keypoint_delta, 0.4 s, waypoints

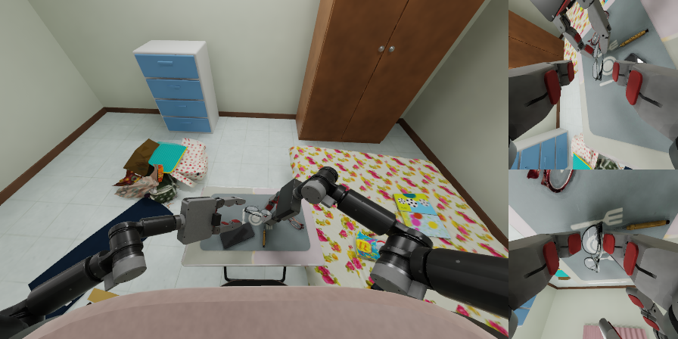R 58 791 389, -40 90 14, -28 2 -96, 30. L -63 693 351, 64 62 45, -18 69 -70, 81. Base. Camera 829, 0 76 65, 100 0 0

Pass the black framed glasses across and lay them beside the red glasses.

R500498498502500499499498509 L500500500501497503500503497 B500500500
